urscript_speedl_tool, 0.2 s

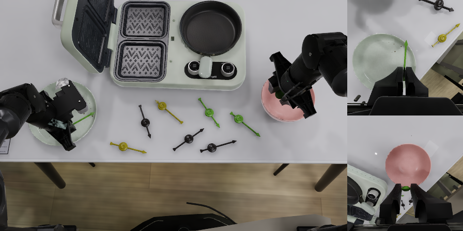R 217 755 322, -10 99 4, 44 8 -89, 20. L -291 800 268, 13 99 9, 51 1 -86, 2. Camera 857, -4 94 34, 100 4 0

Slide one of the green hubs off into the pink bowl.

speedl(in_tool([0.054, 0.023, 0.048, -0.03, 0.11, -0.08]), a=5) # right
rq_move(227) # right
speedl(in_tool([-0.047, -0.026, 0.023, 0.03, -0.11, -0.08]), a=5) # left
rq_move(255) # left
